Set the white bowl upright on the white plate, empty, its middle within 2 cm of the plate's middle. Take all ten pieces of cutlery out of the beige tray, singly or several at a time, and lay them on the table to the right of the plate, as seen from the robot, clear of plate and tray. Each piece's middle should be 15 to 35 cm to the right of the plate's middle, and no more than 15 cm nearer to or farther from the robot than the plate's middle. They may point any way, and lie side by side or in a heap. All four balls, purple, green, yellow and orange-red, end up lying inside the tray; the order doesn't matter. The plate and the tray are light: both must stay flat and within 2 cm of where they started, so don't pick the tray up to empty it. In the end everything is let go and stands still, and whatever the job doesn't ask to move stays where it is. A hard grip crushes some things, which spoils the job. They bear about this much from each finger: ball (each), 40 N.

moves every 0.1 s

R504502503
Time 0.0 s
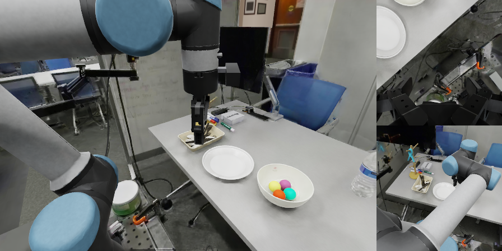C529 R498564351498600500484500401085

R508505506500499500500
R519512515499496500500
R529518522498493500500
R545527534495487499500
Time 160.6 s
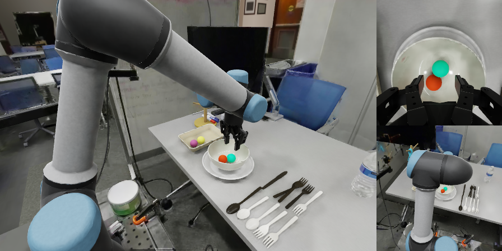C529 R534620415499600500553501415050

R502498499
hold
hold
hold
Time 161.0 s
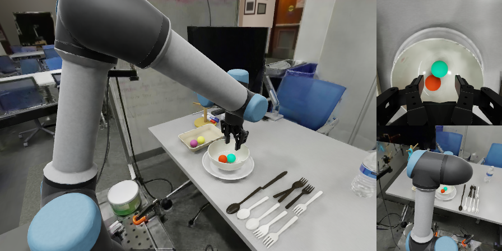C529 R535619414500600501553501415050

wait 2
R499505501
R499509501
R499520500
R499531500
R499540500
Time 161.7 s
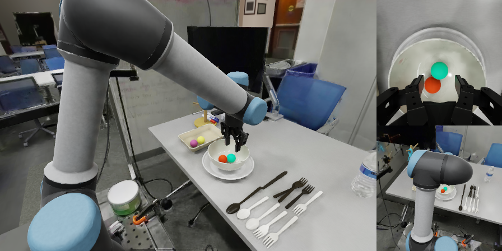C529 R535623414500600501553501415050

R499546500
R499543500
R499538500
R499528500
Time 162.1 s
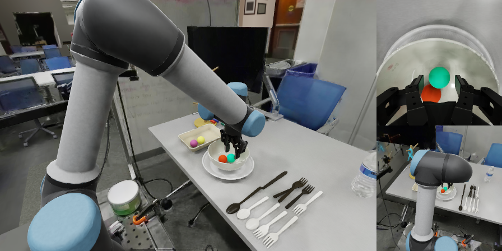C529 R535632414500600501553501415050

R499521500
R499514500
R499509500
R499506500499500500485
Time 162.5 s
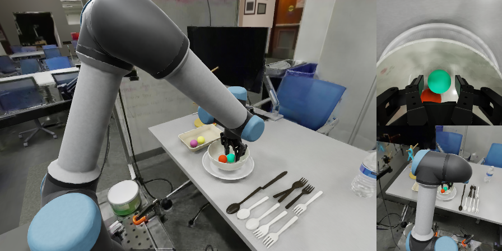C529 R535635415500600501553501415050

R499505499499500500485
R499504499499500500485
R499503500
R499501500
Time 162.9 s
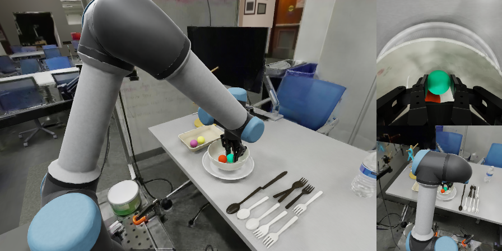C529 R535636414500600500553500415035

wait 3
R499494500
R500490500
R500475500
R501461501
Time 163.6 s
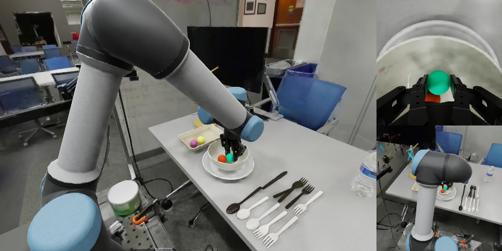C529 R534635414500600500553500415035

R498446503
R496435505
R484439514
R474447523
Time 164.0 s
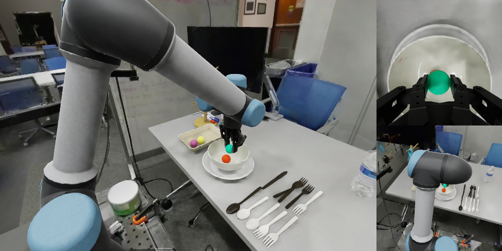C529 R533622415499600499553500415035

R464462531
R457474536
R461484533
R466490529
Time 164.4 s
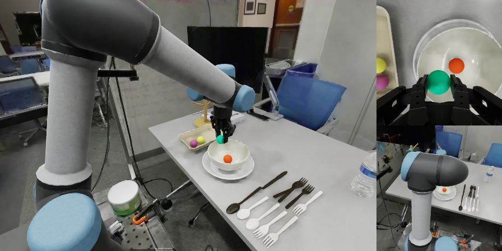C529 R523616423499600499553500415035

R476493521
R484494515
R491494509
R496495506
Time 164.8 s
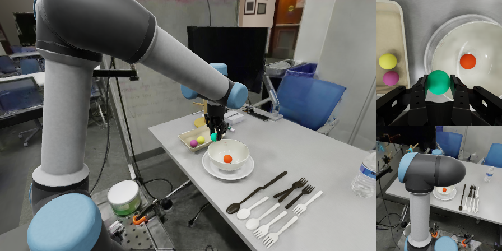C529 R518615427499600499553500415035

R499495503
R500495502
R501495502
R501495501
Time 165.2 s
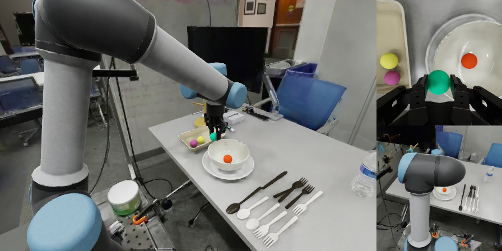C529 R518615427500600499553500415035

R501495501
R501496501
R501498501
hold
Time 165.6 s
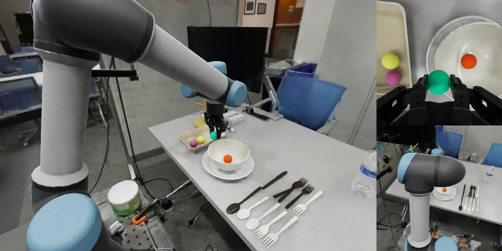C529 R518614428500600500553500415035

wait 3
R499501505
R498501510
R496501526
R493502540
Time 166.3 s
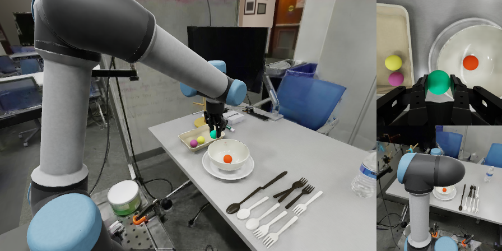C529 R518614430500600500553500415035

R490503561
R488503578
R487512582
R487520581
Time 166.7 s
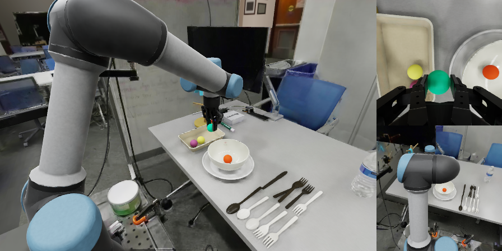C529 R516614447500600500553500415035

R489535564
R491547548
R494557530
R496562517
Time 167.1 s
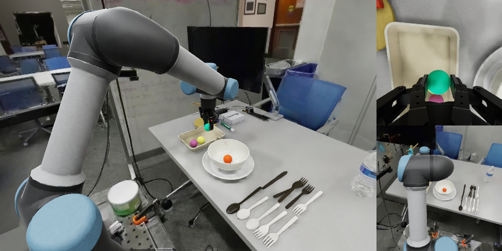C529 R514623460500600500553500415035

R498557508
R499551504
R498539501
R498529499
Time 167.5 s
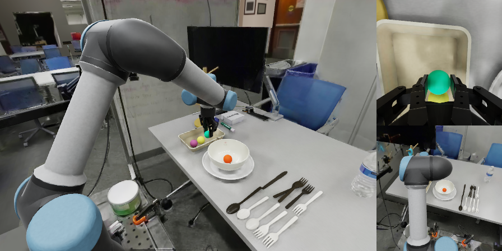C529 R514634462501600500553500415035

R498520499500500501515
R498514498500500501515
R498510498500500501515
R499507498499500500515
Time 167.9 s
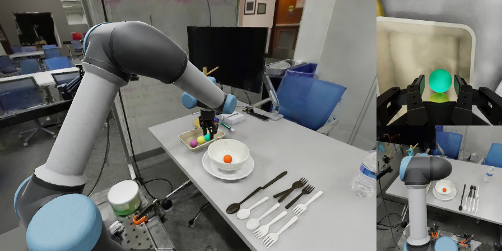C529 R514637462500600501553501415048

R499506498
R499505498
R499505498
R499504499
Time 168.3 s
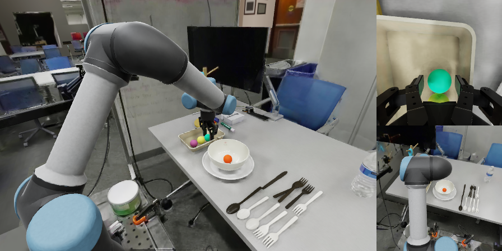C529 R514638461500600500553500415050

R499502499
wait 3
R501494500
R501489500
R502475499
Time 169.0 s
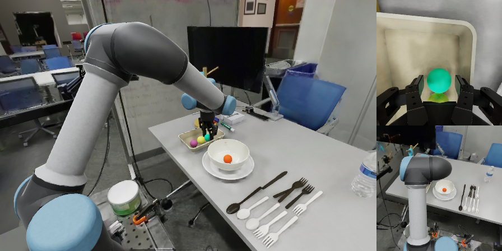C529 R513638461500600499553499415050

R502461499
R506446492
R508436486
R515441469
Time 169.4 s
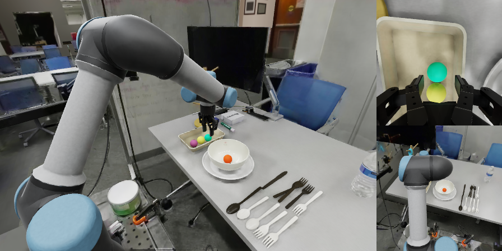C529 R514629459500600499553499415050

R520449454
R527466434
R531480419
R534490410
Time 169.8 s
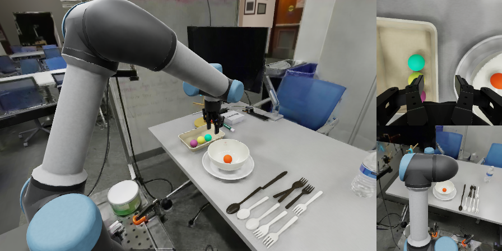C529 R519620446500600499553499415050

R535496406
R533498412
R530499420
R524499436
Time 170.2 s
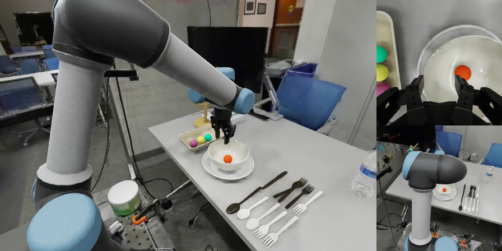C529 R526620427500600499553499415050

R519498450
R514498466
R510497477
R507497486
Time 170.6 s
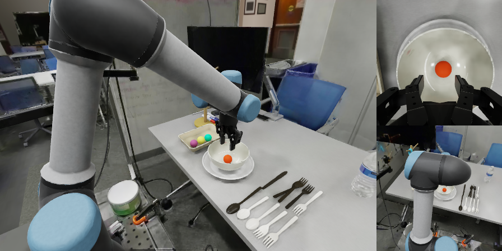C529 R530620415500600499553499415050

R505497492
R503497495
R503496497
R502496498
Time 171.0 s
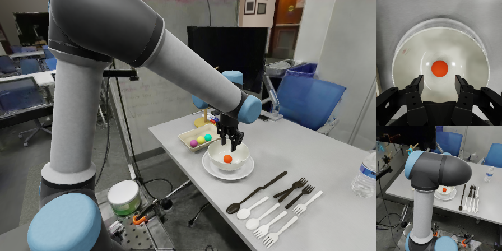C529 R530620413500600499553499415050

R502497500
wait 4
R500504501
R499509501
R499521501
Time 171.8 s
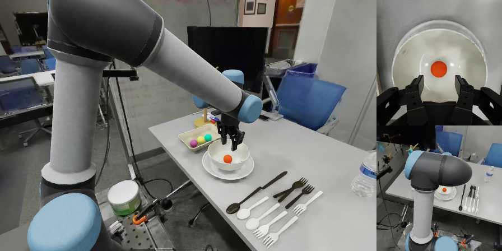C529 R531620413501600500553500415050

R499532500
R498542500
R498548500
R498545500
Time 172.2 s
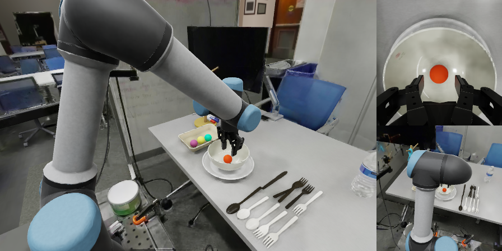C529 R531628414501600500553500415050

R497540499
R497530499
R497523499
R497515499
